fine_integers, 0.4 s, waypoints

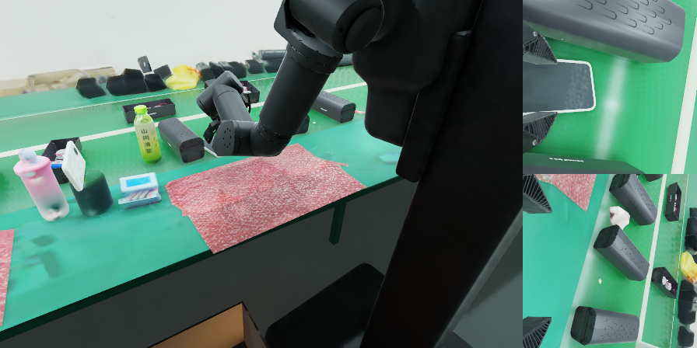R 267 -318 205, 78 26 -57, 30 -95 -2, 108. L 579 199 42, 59 9 -80, 17 -98 2, 58. Camera -377 595 552, 70 -45 -55, -54 -84 0
26739,-31791,20504,-26220,-3860,-13680,10800,57852,19899,4212,-29366,-2638,-9708,5795

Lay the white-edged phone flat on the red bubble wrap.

26739,-31791,20504,-26220,-3860,-13680,10800,57622,20167,2400,-29316,-2546,-9531,9124
